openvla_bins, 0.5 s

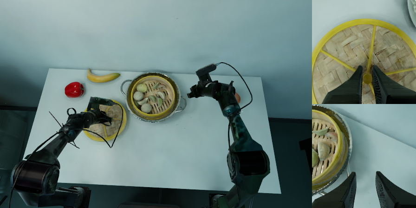R 180 -71 918, -25 -12 96, 89 -41 19, 30. L -255 53 957, 10 -4 99, 98 18 -9, 13. Camera 982, 0 -38 -92

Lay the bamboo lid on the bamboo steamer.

128 128 128 128 128 128 77 124 113 90 128 126 126 0
